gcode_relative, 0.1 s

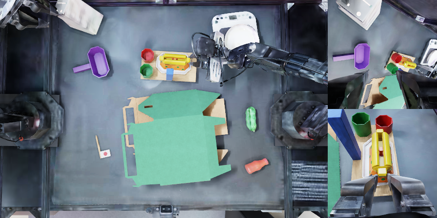R 202 -86 67, 9 70 -71, 99 -13 0, 14. L 272 311 240, 3 -54 -84, 35 -78 52, 41. Camera 2 4 852, 4 1 -100, 0 -100 -1

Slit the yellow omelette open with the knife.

T1 G91 G1 X1.6 Y-1.5 Z-0.4 A-0.2 B-0.1 C-0.2 S7.0
T2 G91 G1 X0.5 Y3.7 Z0.7 A-0.2 B2.0 C3.8 S40.0
